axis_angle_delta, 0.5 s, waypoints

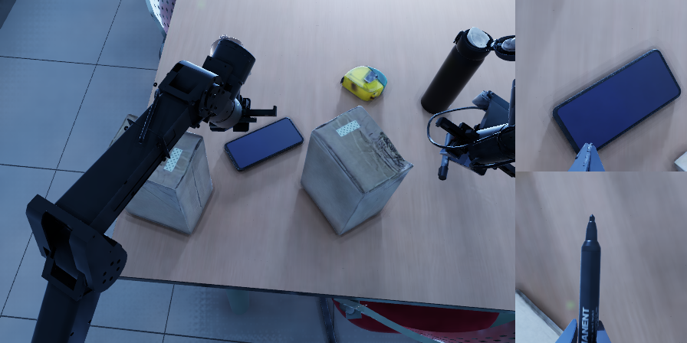R 522 -305 119, 35 24 -91, -29 -89 -34, 12. L 528 103 128, 44 -11 -89, 4 -99 14, 0. Camera 100 9 758, 46 6 -89, 15 -99 1

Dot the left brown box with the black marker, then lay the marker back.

right position: 1.8 -3.4 -4.8; rotation: -0.79 -0.21 0.57 21.5; gripper: 0.0
left position: 0.6 -2.3 -2.7; rotation: 0.50 -0.42 0.75 3.0
